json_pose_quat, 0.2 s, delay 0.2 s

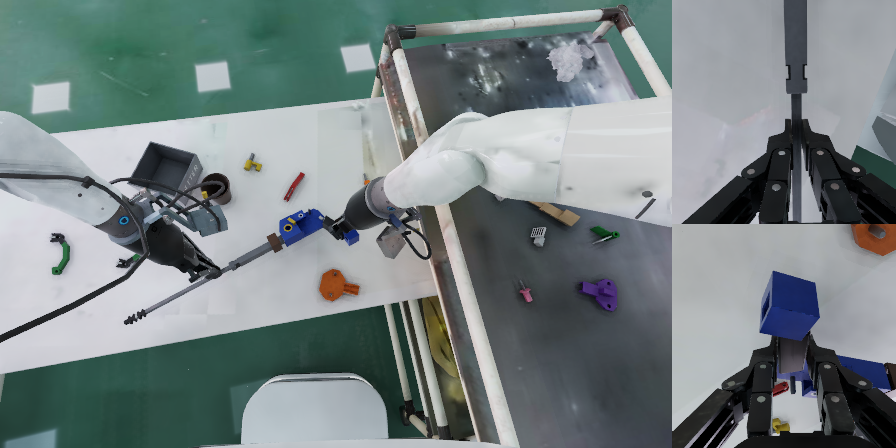R 376 -41 76, 10 29 -95, -75 65 12, 23. L 269 225 81, -15 -27 -95, -83 -48 27, 8. Camera 138 0 809, 32 -6 -95, -2 -100 5
{"right": {"position": [0.376, -0.041, 0.076], "rotation": [0.105, -0.405, 0.901, 0.116], "gripper": 0.023}, "left": {"position": [0.269, 0.225, 0.081], "rotation": [0.157, 0.860, -0.485, 0.001], "gripper": 0.008}}

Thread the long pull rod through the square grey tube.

{"right": {"rotation": [0.106, -0.404, 0.901, 0.117], "gripper": 0.000}, "left": {"position": [0.274, 0.218, 0.081], "rotation": [0.156, 0.861, -0.484, 0.000], "gripper": 0.000}}
